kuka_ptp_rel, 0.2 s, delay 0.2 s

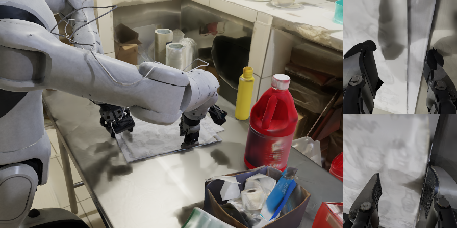R joints -5 -50 -14 -76 36 33 46, 467 -170 21, 6 31 -95, -15 -94 -32, 49. L joints 2 -81 27 -105 36 10 -67, 303 -9 23, 30 -5 -95, -94 16 -31, 51. Camera -80 -952 703, 45 73 -52, 85 -52 2

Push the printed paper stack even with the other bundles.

R: PTP_REL {A1 0.33, A2 -4.37, A3 -0.63, A4 6.85, A5 -0.90, A6 -3.08, A7 3.27}
R: GRIP(49.8)
L: PTP_REL {A1 -0.01, A2 0.03, A3 -0.72, A4 1.97, A5 -1.01, A6 -0.53, A7 0.00}
L: GRIP(50.3)
